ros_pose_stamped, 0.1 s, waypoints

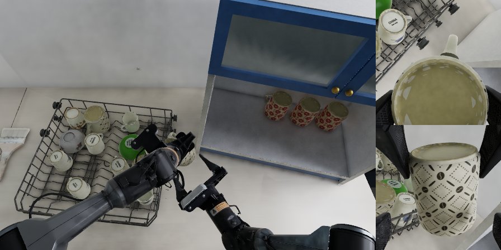R 262 -52 203, 87 47 -15, 48 -75 45, 99. L 305 -7 237, 53 -15 -83, 50 -74 45, 81. Camera 11 -2 871, 52 -7 -85, -6 -100 4
right_pose: {position: {x: 0.2622, y: -0.0522, z: 0.2027}, orientation: {x: -0.670, y: -0.354, z: -0.653, w: 0.006}}
right_gripper: {position: 0.0989}
left_pose: {position: {x: 0.3052, y: -0.0071, z: 0.2372}, orientation: {x: 0.901, y: 0.323, z: 0.235, w: 0.167}}
left_gripper: {position: 0.0808}

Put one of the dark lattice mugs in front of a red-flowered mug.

right_pose: {position: {x: 0.3068, y: -0.0317, z: 0.1974}, orientation: {x: -0.675, y: -0.347, z: -0.648, w: -0.050}}
right_gripper: {position: 0.0994}
left_pose: {position: {x: 0.3050, y: -0.0073, z: 0.2364}, orientation: {x: 0.901, y: 0.325, z: 0.234, w: 0.168}}
left_gripper: {position: 0.0639}
